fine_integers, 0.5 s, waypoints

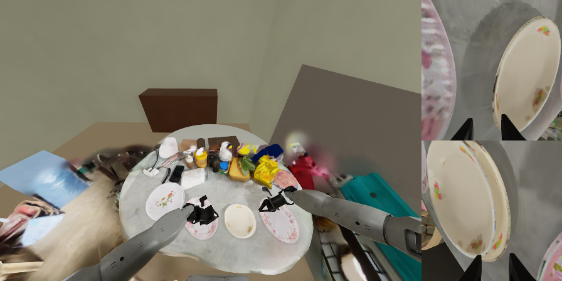R 442 -255 74, -17 73 -67, 15 -65 -75, 21. L 402 30 82, 15 -66 -74, 17 -72 67, 21. Base. Camera 155 59 880, 77 0 -64, 1 -100 0
44240,-25513,7418,-22870,-2668,1196,2063,40155,2979,8197,23906,2712,1018,2109,0,0,0

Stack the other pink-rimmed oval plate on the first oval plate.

47060,-7587,7917,-23260,-4678,1954,2148,37627,21933,8505,24188,4691,1613,2238,0,0,0
